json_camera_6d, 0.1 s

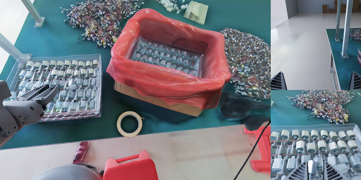R -304 -8 448, 1 -46 89, 100 0 -1, 26. L -711 188 162, -14 -67 73, 99 -7 13, 119. Camera 547, 6 -45 -89
{"right": {"position": [-0.304, -0.008, 0.448], "rotation": [-0.004, -0.890, -0.456, 1.000, 0.001, -0.010], "gripper": 0.026}, "left": {"position": [-0.711, 0.188, 0.162], "rotation": [0.040, -0.740, -0.671, 0.989, -0.065, 0.131], "gripper": 0.119}}

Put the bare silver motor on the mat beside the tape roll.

{"right": {"position": [-0.305, -0.005, 0.451], "rotation": [0.025, -0.887, -0.462, 0.999, 0.037, -0.016], "gripper": 0.027}, "left": {"position": [-0.711, 0.188, 0.162], "rotation": [0.040, -0.740, -0.671, 0.989, -0.065, 0.131], "gripper": 0.119}}
